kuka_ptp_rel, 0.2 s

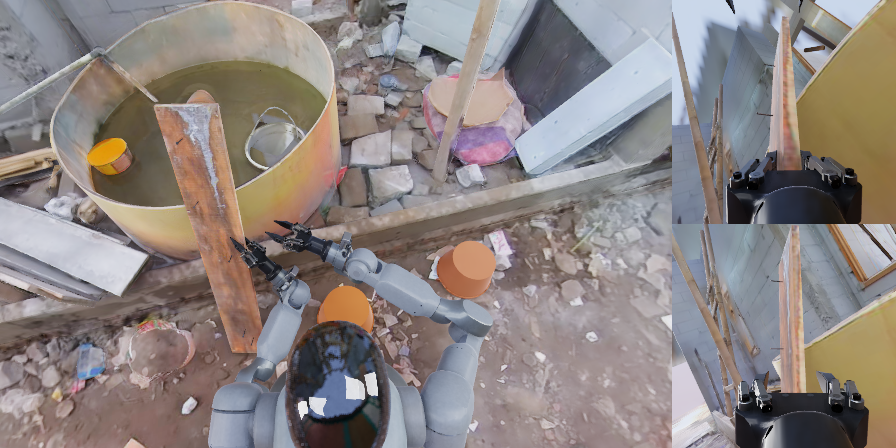R joints -9 62 -34 99 83 -5 -9, 513 205 630, 35 92 17, 86 -24 -45, 63. L joints 50 -80 -10 -79 29 18 -80, 526 350 537, 45 67 59, 88 -22 -43, 26. Camera -1 -1 1568, 49 1 -87, 1 -100 -1

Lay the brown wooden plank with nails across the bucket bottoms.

R: GRIP(64.2)
L: PTP_REL {A1 2.21, A2 0.16, A3 1.85, A4 -2.01, A5 1.82, A6 0.57, A7 -0.66}
L: GRIP(0.0)
